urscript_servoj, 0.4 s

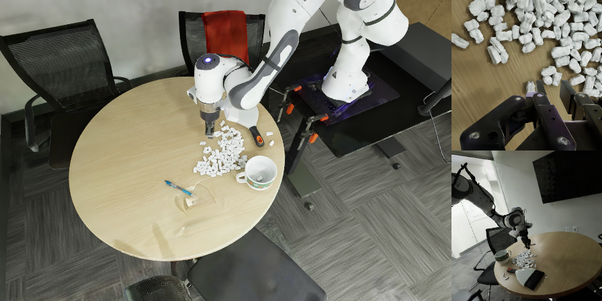R joints 14 37 -14 -104 11 141 21, 655 10 103, 1 -1 -100, 47 88 -1, 24. Camera 864 583 897, -24 -50 -83, -90 43 0
servoj([0.2417, 0.6503, -0.2406, -1.8080, 0.1853, 2.4553, 0.3707])
rq_move(187)

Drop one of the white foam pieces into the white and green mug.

servoj([0.1780, 0.7585, -0.2378, -1.6547, 0.2222, 2.3892, 0.3841])
rq_move(186)
